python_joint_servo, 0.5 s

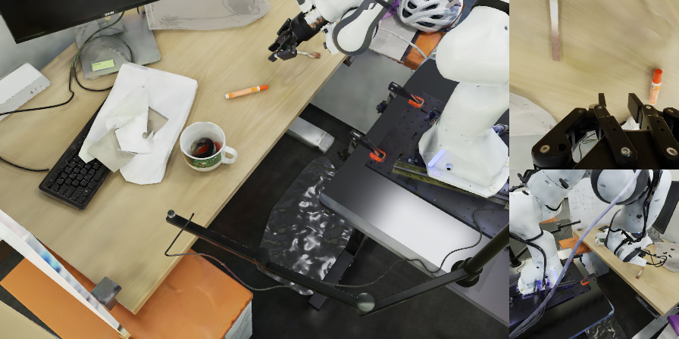R joints -59 55 33 -131 -48 196 -30, 568 -49 71, 51 37 -78, -58 82 1, 36. Camera -9 835 1183, 30 -41 -86, -81 -59 0
arm.servo_j([-1.031, 0.958, 0.571, -2.282, -0.831, 3.414, -0.519])
arm.gripper.move(0.036)

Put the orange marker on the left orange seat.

arm.servo_j([-0.929, 0.921, 0.594, -2.263, -0.824, 3.319, -0.516])
